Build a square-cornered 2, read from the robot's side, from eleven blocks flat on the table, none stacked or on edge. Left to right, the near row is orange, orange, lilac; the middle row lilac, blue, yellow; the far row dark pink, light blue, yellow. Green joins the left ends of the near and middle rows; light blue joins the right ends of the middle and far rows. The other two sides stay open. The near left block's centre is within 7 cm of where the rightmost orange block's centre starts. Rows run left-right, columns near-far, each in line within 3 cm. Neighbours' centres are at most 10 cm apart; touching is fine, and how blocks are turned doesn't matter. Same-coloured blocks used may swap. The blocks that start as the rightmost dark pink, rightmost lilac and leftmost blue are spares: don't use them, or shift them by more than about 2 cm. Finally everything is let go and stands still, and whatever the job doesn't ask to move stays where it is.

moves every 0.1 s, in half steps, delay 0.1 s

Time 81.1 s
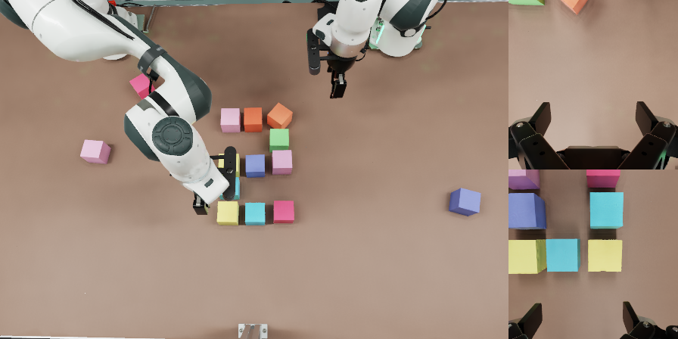C570 R455715313500600500500500400088e379625403 L545715394500600500499500600089e609586474

done
